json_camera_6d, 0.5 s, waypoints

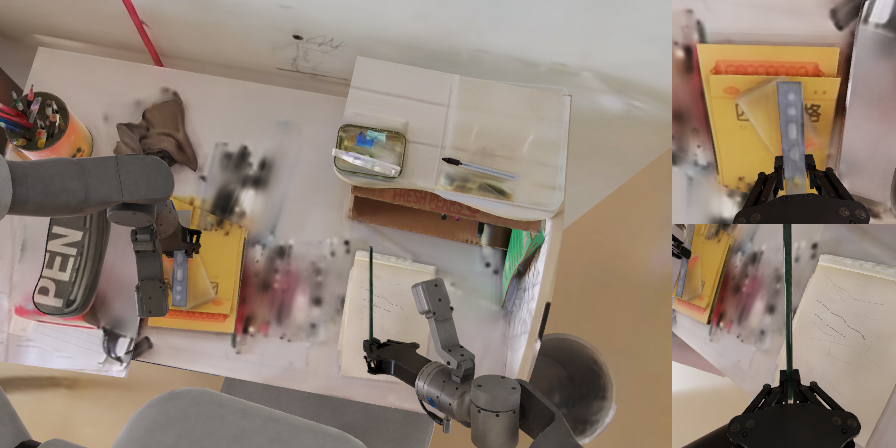R 52 183 1037, -55 -18 81, 83 -15 53, 4. L -249 44 1090, 0 35 94, -100 1 0, 24. Camera 1105, 0 -26 -97
{"right": {"position": [0.052, 0.183, 1.037], "rotation": [-0.021, -0.972, -0.235, 0.834, -0.147, 0.532], "gripper": 0.004}, "left": {"position": [-0.249, 0.044, 1.090], "rotation": [0.015, 0.938, -0.346, -1.000, 0.014, -0.005], "gripper": 0.024}}

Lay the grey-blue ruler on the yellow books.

{"right": {"position": [-0.087, 0.142, 1.040], "rotation": [0.035, -0.999, 0.030, 0.843, 0.046, 0.536], "gripper": 0.000}, "left": {"position": [-0.248, 0.050, 1.101], "rotation": [0.016, 0.935, -0.354, -1.000, 0.018, 0.001], "gripper": 0.037}}
